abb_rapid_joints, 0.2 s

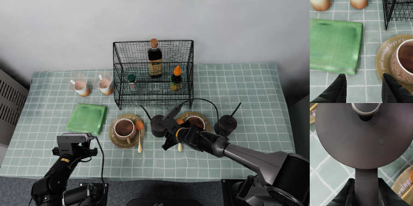R joints 51 87 -45 -10 24 15, 227 -31 98, 32 32 -89, 71 -71 0, 17. L joints 16 29 -25 -24 45 28, 186 286 202, 74 -4 -67, -5 -100 0, 30. Camera 0 -2 873, 43 3 -90, -2 -100 -5
T_ROB_R: MoveAbsJ [50.5,87.5,-45.1,-10.0,23.6,14.6], vmax, fine, tool0;
T_ROB_R: g_MoveTo 16.9;
T_ROB_L: MoveAbsJ [16.4,29.4,-24.7,-23.5,44.6,28.1], vmax, fine, tool0;
T_ROB_L: g_MoveTo 30.0;

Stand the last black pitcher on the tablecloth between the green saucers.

T_ROB_R: MoveAbsJ [51.1,90.4,-43.9,-12.1,20.4,16.8], vmax, fine, tool0;
T_ROB_R: g_MoveTo 0.0;
T_ROB_L: g_MoveTo 29.9;
